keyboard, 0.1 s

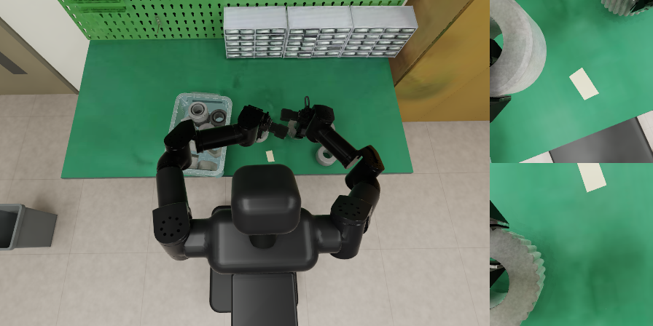R 257 1196 555, -16 99 2, 16 0 99, 35. L 42 1105 495, 1 100 2, -38 2 -92, 30. Camera 1261, -1 95 32, 100 1 0

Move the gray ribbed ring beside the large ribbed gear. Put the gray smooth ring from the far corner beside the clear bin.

R> f5 w1 x19 L> d4 f11 s3 e1 x15
